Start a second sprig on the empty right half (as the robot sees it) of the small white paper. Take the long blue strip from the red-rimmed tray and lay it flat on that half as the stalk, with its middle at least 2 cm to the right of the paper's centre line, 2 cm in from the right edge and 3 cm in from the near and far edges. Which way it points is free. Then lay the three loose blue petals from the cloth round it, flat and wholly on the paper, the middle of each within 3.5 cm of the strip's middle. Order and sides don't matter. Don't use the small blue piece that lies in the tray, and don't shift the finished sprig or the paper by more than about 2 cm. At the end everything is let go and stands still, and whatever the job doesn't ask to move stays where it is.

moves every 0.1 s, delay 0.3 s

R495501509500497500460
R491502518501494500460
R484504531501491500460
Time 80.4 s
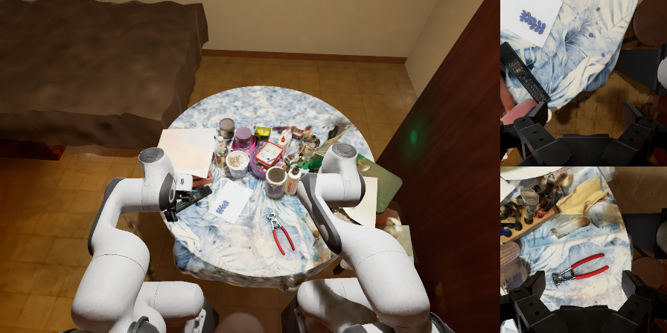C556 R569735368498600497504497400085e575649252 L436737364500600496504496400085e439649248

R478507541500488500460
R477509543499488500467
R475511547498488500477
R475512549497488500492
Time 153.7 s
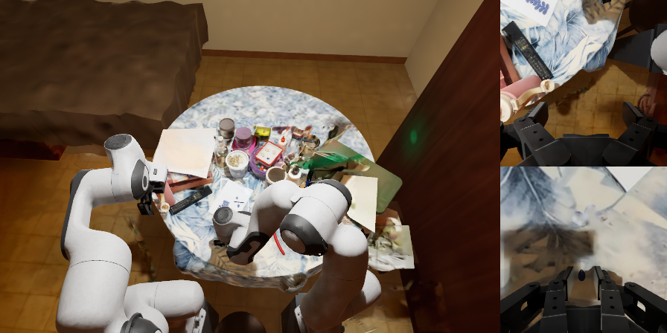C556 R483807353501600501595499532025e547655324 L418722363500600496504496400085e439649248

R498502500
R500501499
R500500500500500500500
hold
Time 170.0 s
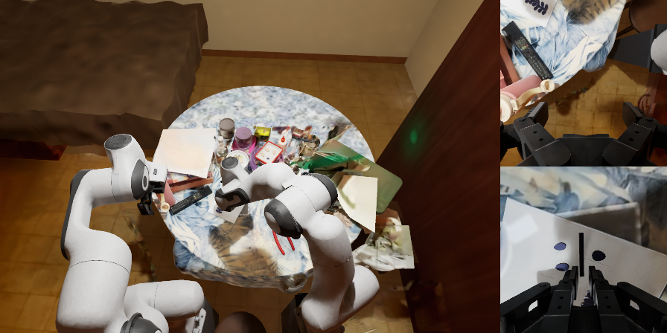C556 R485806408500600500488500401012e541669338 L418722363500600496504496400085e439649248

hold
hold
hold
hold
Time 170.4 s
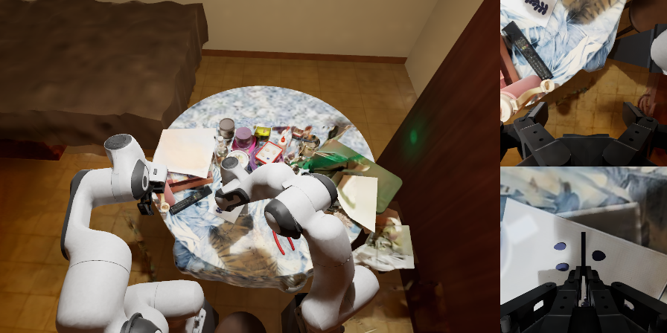C556 R485806408500600500488500401005e541669338 L418722363500600496504496400085e439649248

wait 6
R501499499500500500514
R501499499500500500510
R501499499500500500509
hold
R501499499
hold
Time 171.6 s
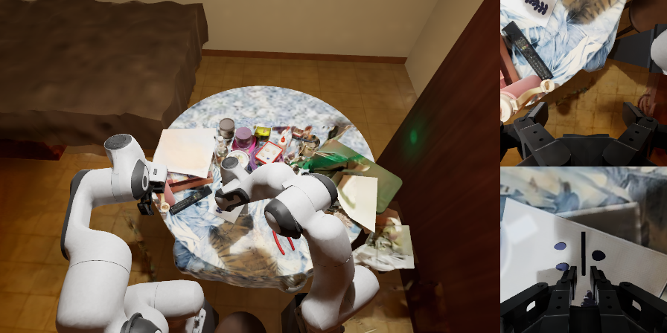C556 R485806408500600500488500401014e541669338 L418722363500600496504496400085e439649248

R500492499
R500486499
R499473499
R498459499
R495449499
R493443498
R488443498499500499540
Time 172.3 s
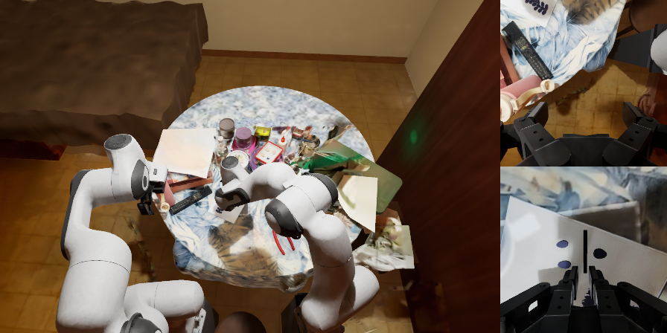C556 R484803409499600501488501401014e542667336 L418722363500600496504496400085e439649248

R484445499498500499540
R483455500498501499540
R482463501498502500540
R486477501498502500540
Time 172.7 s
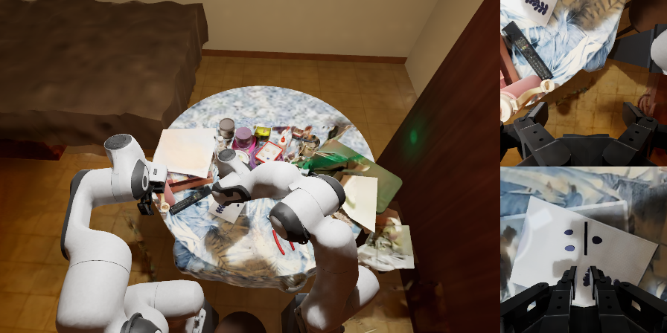C556 R482789409500600501490501401030e544662332 L418722363500600496504496400085e439649248

R490487499498503500529
R493492498498503500516
R494494498498503500500
R494494498498503500500
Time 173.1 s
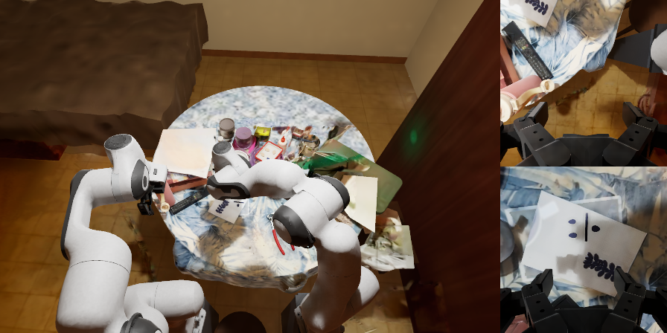C556 R479781410500600502491502400082e545659329 L418722363500600496504496400085e439649248

R494494498498503500500
R495494499
R496495500
R498497501
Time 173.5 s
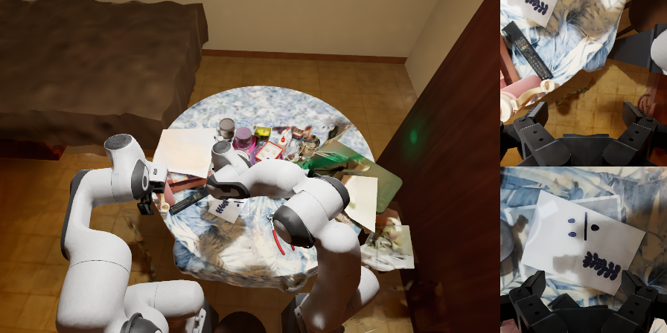C556 R479781409500600500490500400085e545659329 L418722363500600496504496400085e439649248

hold
R502501501
R502502501
hold
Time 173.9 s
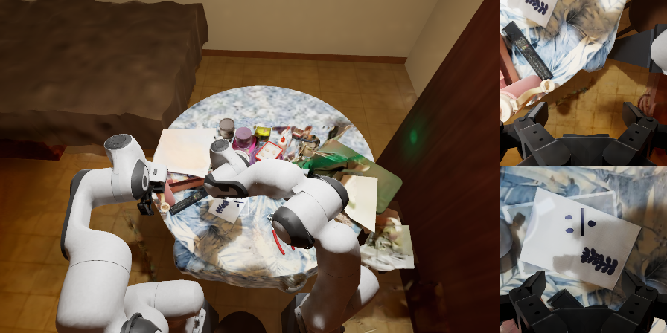C556 R477779409500600500489500401085e545659329 L418722363500600496504496400085e439649248

hold
hold
hold
hold
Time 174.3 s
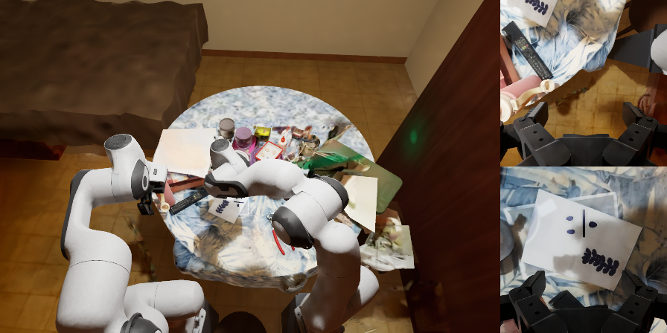C556 R478779409500600500488500401085e544660329 L418722363500600496504496400085e439649248

hold
hold
hold
hold
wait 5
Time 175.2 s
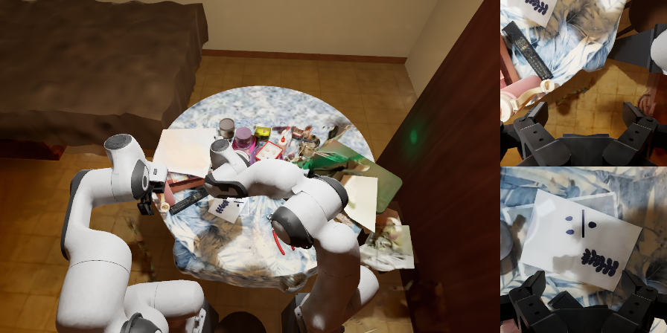C556 R478780409500600500488500401085e544660329 L418722363500600496504496400085e439649248

hold
hold
hold
hold
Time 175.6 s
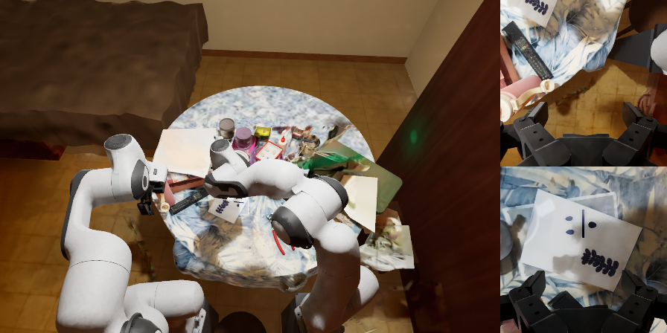C556 R478780409500600500488500401085e544660329 L418722363500600496504496400085e439649248

done
